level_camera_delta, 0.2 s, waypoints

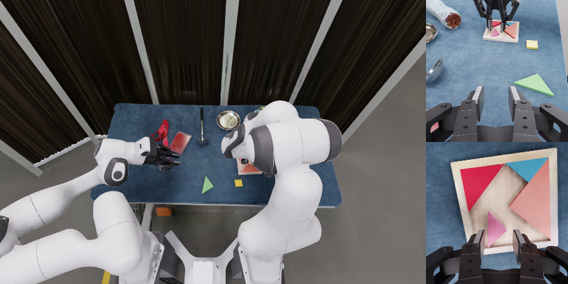R 164 1088 587, -4 100 0, -6 -1 -100, 32. L -156 981 519, 80 57 16, 20 0 -98, 28. Camera 1127, 1 85 53, 100 -1 0

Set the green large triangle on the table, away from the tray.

R505500501500500496502 L500500500500500500499
